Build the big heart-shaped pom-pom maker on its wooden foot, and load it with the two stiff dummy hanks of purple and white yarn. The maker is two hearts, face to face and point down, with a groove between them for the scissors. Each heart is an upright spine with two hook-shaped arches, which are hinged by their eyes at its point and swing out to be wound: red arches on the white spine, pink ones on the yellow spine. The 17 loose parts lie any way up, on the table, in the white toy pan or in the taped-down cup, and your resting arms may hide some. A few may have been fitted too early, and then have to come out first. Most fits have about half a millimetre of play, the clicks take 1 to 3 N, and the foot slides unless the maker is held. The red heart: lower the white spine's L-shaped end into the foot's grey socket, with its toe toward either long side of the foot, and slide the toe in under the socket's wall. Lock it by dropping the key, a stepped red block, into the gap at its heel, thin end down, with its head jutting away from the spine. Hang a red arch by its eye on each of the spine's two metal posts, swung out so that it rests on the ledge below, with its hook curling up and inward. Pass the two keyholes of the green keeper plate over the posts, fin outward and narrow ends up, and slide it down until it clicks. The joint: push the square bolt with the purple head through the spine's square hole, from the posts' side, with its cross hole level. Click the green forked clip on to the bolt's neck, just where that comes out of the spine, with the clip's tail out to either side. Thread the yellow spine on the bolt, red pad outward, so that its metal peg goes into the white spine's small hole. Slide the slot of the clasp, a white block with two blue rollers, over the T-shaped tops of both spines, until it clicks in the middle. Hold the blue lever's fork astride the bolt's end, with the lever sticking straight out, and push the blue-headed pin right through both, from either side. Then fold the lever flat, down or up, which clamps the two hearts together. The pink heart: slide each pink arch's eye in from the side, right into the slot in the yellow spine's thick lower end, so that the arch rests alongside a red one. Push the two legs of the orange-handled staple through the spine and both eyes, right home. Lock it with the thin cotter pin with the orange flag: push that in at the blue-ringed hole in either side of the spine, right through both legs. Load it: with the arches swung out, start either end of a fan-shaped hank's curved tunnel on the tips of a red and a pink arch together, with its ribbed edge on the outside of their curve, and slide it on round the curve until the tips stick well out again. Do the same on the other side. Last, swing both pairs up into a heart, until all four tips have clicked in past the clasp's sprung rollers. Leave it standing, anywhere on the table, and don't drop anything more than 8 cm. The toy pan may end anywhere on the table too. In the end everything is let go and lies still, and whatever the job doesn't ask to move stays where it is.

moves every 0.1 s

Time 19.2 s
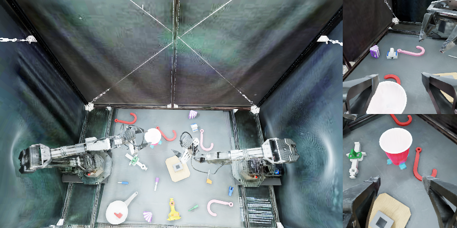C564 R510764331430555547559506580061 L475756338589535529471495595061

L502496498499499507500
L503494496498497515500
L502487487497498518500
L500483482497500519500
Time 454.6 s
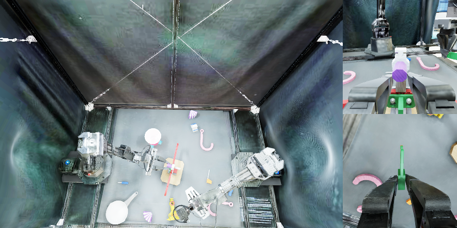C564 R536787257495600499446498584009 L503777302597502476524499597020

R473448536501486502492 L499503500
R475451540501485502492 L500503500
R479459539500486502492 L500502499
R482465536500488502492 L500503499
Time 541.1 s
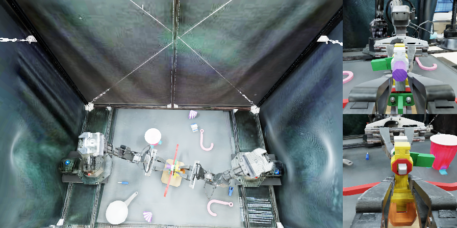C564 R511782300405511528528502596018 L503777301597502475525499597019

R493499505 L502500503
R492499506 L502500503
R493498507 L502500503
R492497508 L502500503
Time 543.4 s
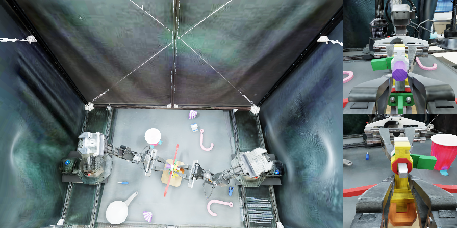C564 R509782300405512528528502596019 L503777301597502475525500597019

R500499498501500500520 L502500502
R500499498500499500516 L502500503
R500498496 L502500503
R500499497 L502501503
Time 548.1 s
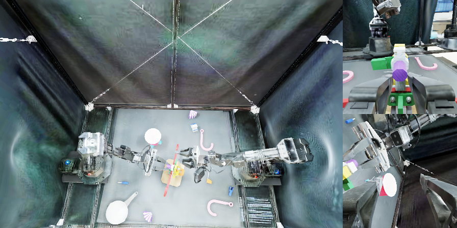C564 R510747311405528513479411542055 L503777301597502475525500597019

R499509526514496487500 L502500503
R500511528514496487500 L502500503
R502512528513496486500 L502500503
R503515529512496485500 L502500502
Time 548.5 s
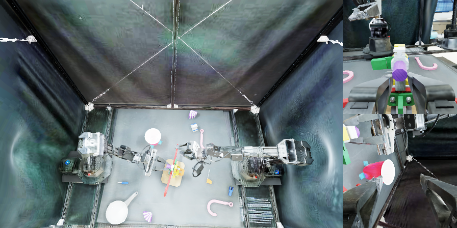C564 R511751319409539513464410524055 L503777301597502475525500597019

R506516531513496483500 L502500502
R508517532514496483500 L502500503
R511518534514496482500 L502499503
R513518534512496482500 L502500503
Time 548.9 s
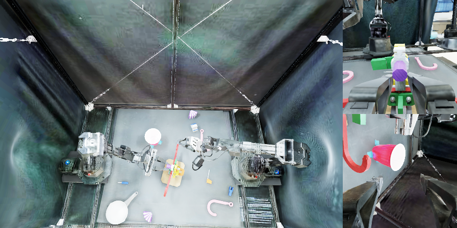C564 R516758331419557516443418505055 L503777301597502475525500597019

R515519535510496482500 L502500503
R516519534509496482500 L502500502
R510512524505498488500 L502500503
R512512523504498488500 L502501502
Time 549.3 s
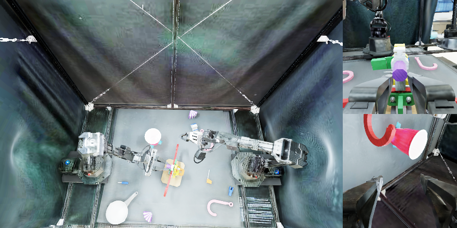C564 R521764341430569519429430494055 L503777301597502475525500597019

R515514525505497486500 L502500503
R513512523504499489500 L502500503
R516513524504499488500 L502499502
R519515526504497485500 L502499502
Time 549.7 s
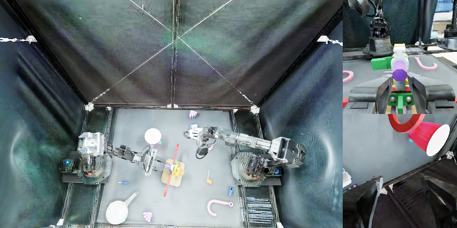C564 R527770349442579522419444486055 L503777301597502475525500597019

R516514523503498487500 L502500502
R518514524503499486500 L502500502
R520516525503498485500 L502500502
R518514521502498487500 L502500502
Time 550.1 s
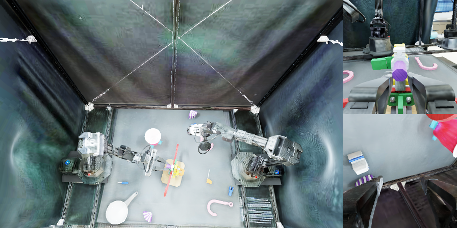C564 R535775356456587524410460481055 L503777301597502475525500597019

R520515523501498486500 L502500503
R521517524502497484500 L502500503
R518515520501498486500 L502499503
R517518519501498486500 L502499502
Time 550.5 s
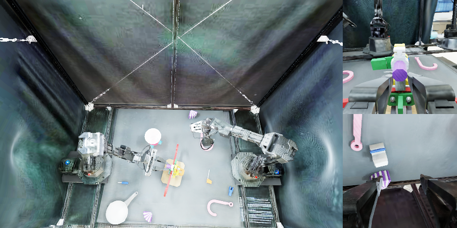C564 R542781363471592525405476478055 L503777301597502475525500597019

R515519519501497486500 L502500502
R514518518501497486500 L502500502
R508518513500498489500 L502499502
R502517509501498493500 L502500502
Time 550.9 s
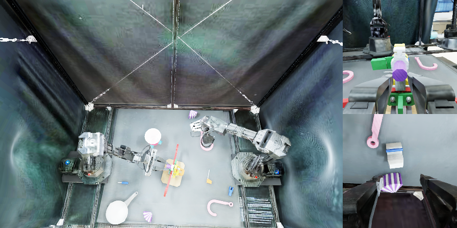C564 R546788368484596525404491475055 L503777301597502475525500597019

R499515507501498495500 L502500502
R497512505500498496500 L502500502
R497510504500499497500 L501500502
R497509503500499497500 L502499503
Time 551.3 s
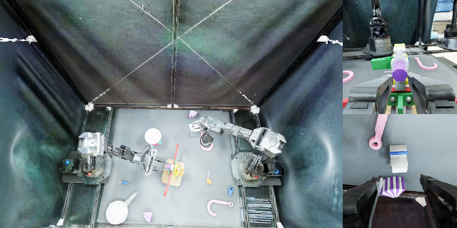C564 R547793370488596525404496473055 L503777301597502475525500597019

R496508503500499497500 L502500502
R495507502501499498500 L502500502
R495508501500498498500 L502499502
R496505500 L502499503
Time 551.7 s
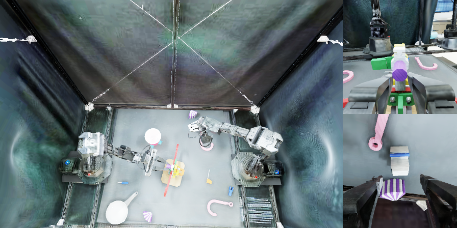C564 R546795371491596525404498472055 L503777301597502475525500597019

R497502500 L502500502
R496500500 L502500502
R497500500 L502500502
R497499500 L502499502
R497499500 L502500502
R497500500 L502500502
R497499500 L502500502
R497499500 L502500502
R497499500 L502500502
R497499500 L502500502
R497499500 L502500502
R497499500 L502500502
R498500499 L502500502
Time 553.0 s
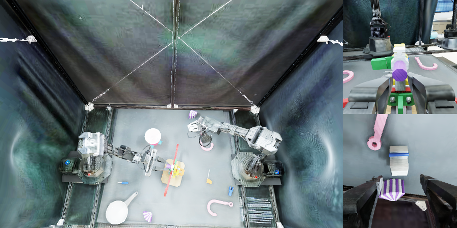C564 R546796371491596525404498471055 L503777301597502475525500597019

L502500502
L502500502
L502500502
L502500502
L502499502
L502500502
L502500502
R500509503500500499500 L502499502
R502515506 L502499502
R503518507 L502500502
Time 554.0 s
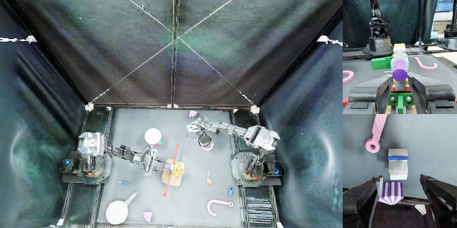C564 R545799371491596525405499470055 L503777301597502475525500597019

R503513506 L502500502
R505512505 L502499502
R506512504 L502500502
R506512504 L502500502
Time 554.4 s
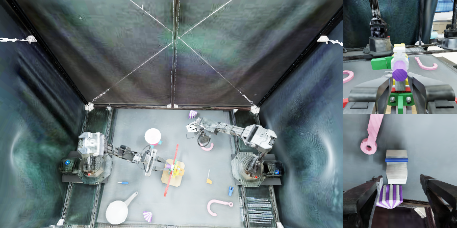C564 R544802373490596525405499469055 L503777301597502475525500597019

R507512504 L502500502
R506511504 L502499502
R507511504 L502499502
R507510503 L502500502
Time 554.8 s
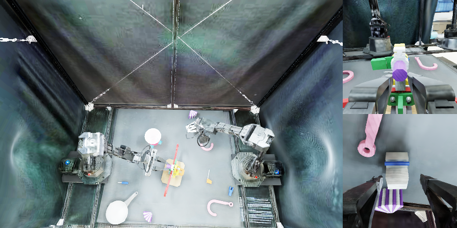C564 R544805374491596526405499469055 L503777301597502475525500597019

R507508502 L502500502
R507505501 L502499502
R507503501 L502499502
R508504501 L502499502
R507503502 L502500502
R507503502 L502500502
R507503502 L502499502
R507503501 L502499502
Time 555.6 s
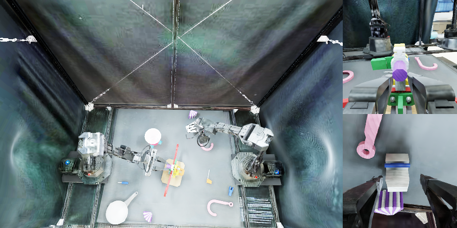C564 R544806374491596525405499469055 L503777301597502475525500597019

R507504501 L502500502
R505502501 L502499502
R503501500 L501501502
R503501500 L502500502
R502501499 L502499502
L502500502
L502499502
L502499502
L502500502
R502500500 L502500502
L502499502
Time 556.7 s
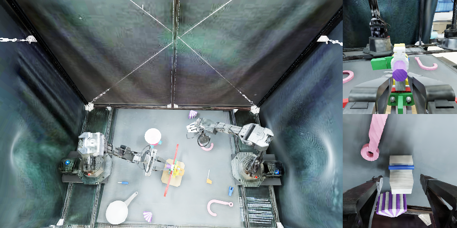C564 R545807374492596525404499471055 L503777301597502475525500597019

L502499502
L502499502
L502500502
L502499502
L502500502
L502500502
L501501503
L502499502
L502499502
L502500502
L502499502
L501500502
L502500502
L502500502
L502500502
L502499502
L502500502
L501500502
L502500502
R499502502 L502499502
R498503503 L502499502
R498503503 L502500502
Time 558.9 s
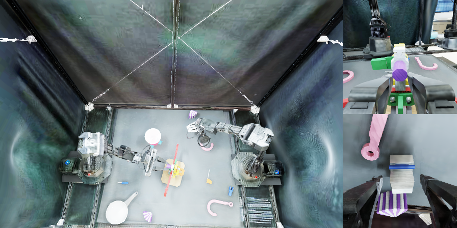C564 R545807374491596525404499471055 L503777302597502475525500597019

R499503502 L502500502
R499503502 L502499502
R499503502 L501500502
R499503502 L502500502
R499503502 L502500502
R498503502 L502500502
R499504501 L502499502
R499503502 L502499502
R499504501 L502500502
R499503501 L502500502
R499504501 L502500502
R499503501 L501500502
R499505502 L501500502
R498506503 L502500502
R498505503 L502499502
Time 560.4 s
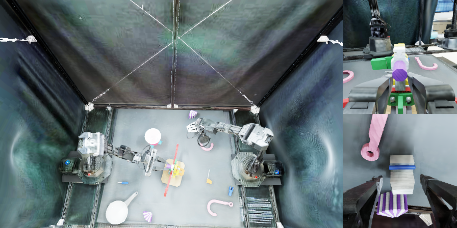C564 R545807374491596525404499471055 L503777302597502475525500597019

R498504503 L501500502
R499503503 L502499502
R498503502 L502500502
R499503502 L501500502
R499503502 L501500502
R499503502 L502499502
R499503502
R499503502 L502500502
R499503502 L502499502
R499503502 L502499502
R499504502 L501500502
R499503502 L502500502
R499503502 L502499502
R498503501 L501500502
R499503502 L502500502
R499503502500500499460 L502499502
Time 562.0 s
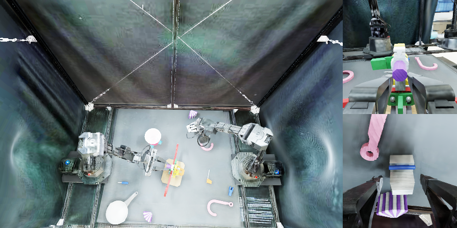C564 R545807375491596525404499471049 L503777302597502475525500597019

R499503502500500499460 L502499502
R499503502500500499460 L501500502
R499504501500500499467 L502499502
R498503501500500499467 L502500502
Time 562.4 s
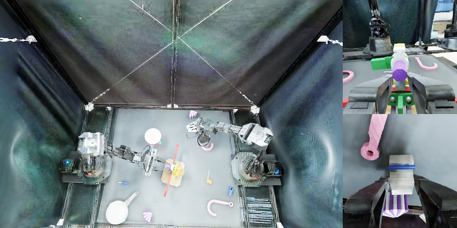C564 R545807375491596526404499471034 L503777302597502475525500597019

R498503501500500499467 L502499502
R498503500 L502499502
R498503500 L502499502
R498503501 L502500502
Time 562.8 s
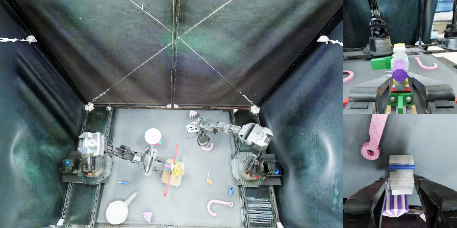C564 R546807375492596526404500471034 L503777302597502475525500597019

R498503501 L501500502
R498503501 L502500502
R498503501 L501500502
R497503500 L501500502
R498504500 L501500502
R498504500 L502499502
R498504500 L502499502
R498504500 L502499502
R498504500 L502500501
R498504500 L502500502
R498504500 L502499502
R498504500 L501500502
R498489500 L501500502
R499474500 L502499502
R495461494500500501490 L502500502
R491453488500502502490 L501500502
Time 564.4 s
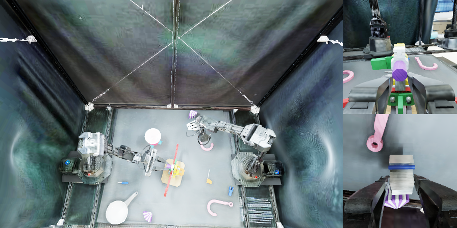C564 R546800374494597525404501473034 L503777302597502475525500597019

R485453474499503501490 L501500502
R481454464499505501490 L502498502
R479456455499506501490 L502499502
R481456453499507501490 L502499502
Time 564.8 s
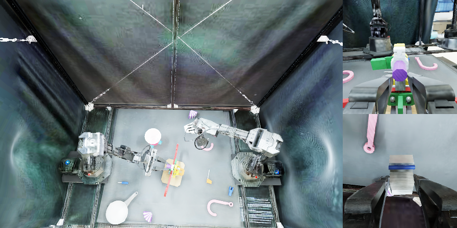C564 R541786362496597523402501481034 L503777302597502475525500597019

R483459452499507501490 L502499502
R484461452499507501490 L501500502
R486467455499507501490 L501500502
R489472458499506501490 L502500502
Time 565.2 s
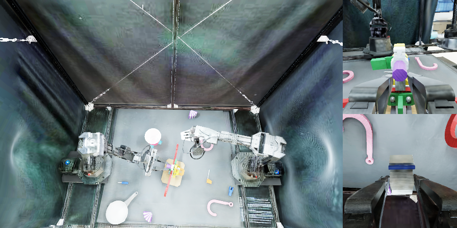C564 R536775346499598522400501491034 L503777302597502475525500597019

R491476463500506501490 L502500502
R491478463500506501490 L502499502
R491479461500506501490 L501500502
R491480461500505501490 L502499502
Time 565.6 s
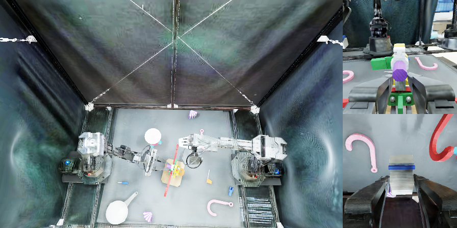C564 R534769334501598522400501500034 L503777302597502475525500597019

R490482460501505501490 L502499502
R490485459501506501490 L502499502
R491490460501506500490 L502500502
R491493460501506500490 L502499502
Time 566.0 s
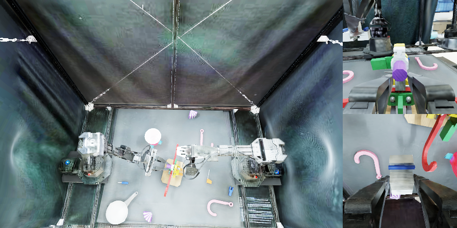C564 R531764321502597522400500509034 L503777302597502475525500597019

R492497459501507500490 L502499502
R492498460502507500490 L501501502
R492501460502506500490 L502499502
R493503464502505500490 L502499502
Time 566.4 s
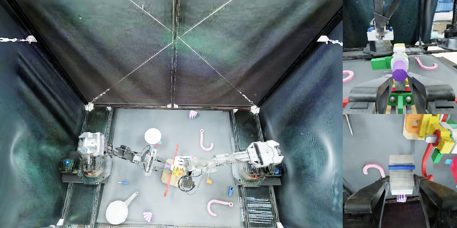C564 R529765306505597524402500520034 L503777302597502475525500597019

R493504470502504500490 L502499502
R494503474501503500490 L502499502
R495502480501502501490 L501500502
R493501488 L502499502
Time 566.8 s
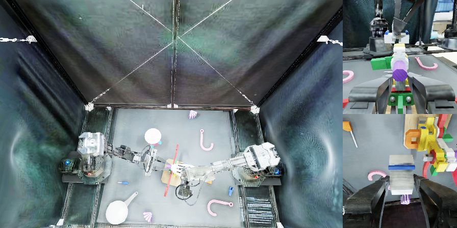C564 R528766298507596526403500525034 L503777302597502475525500597019

R490500493 L502499502
R489499495500501501490 L501500502
R490499496 L502500502
R490499497 L502500502
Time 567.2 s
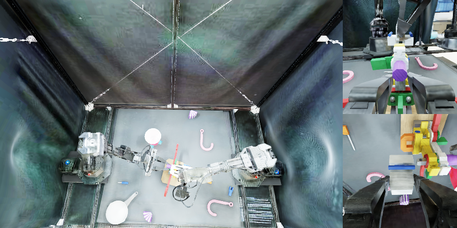C564 R524767297507596526403500526034 L503777302597502475525500597019

R490499496 L501500502
R490499496 L501500502
R493499498 L501500502
R496498497 L502499503
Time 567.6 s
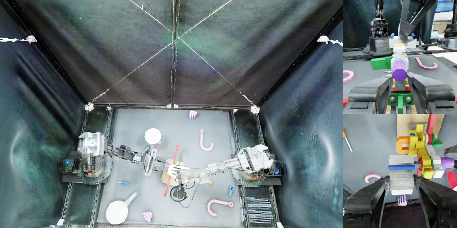C564 R522767296507596526403500526034 L503777302597502475525500597019

R498497498 L502499502
R499498498 L502499502
R498498498 L501500502
R498498498 L502499502
R498498498 L502499502
R499497498 L502499502
R499498498 L502500502
R499497498 L501499502
R499498498 L501500502
R499498499 L502499502
R499498498 L501500502
R496498501 L501500502
R494498503499500499490 L502499502
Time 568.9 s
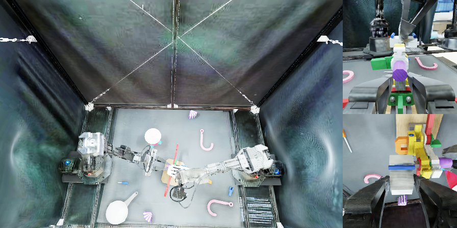C564 R521767296506596526403499526034 L503777302597502475525500597019

R493498505 L501500502
R493498507498500499490 L501500502
R493498508 L501500502
R493499507 L502499502
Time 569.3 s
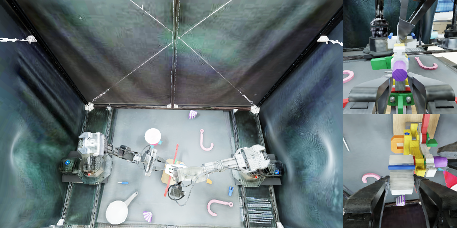C564 R519767298507597525403501526034 L503777302597502475525500597019

R494499505498500499490 L502500502
R497498504 L502499502
R499499503 L502499502
R499499502 L501500502
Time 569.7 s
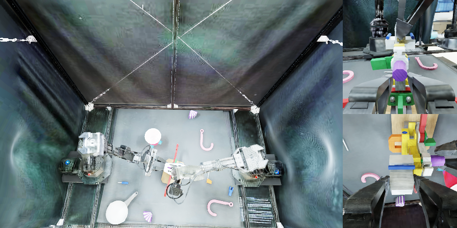C564 R518767299508597524403502526034 L503777302597502475525500597019

L501500502
R499498501 L502499502
R499498501 L502499502
R500499502 L502499502
L501500502
L501500502
L502499502
L502499502
L502499502
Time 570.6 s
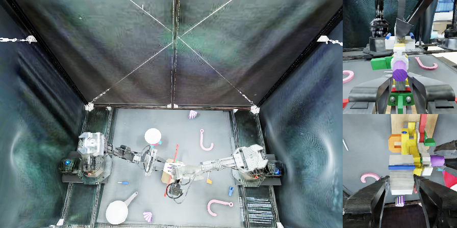C564 R518767299508597523403502526034 L503777302597502475525500597019

L502500502
L501500502
L502499502
R500499501500499501490 L502499502
R500498502499498500490 L501500502
R501497502 L502500502
R501497501 L502499502
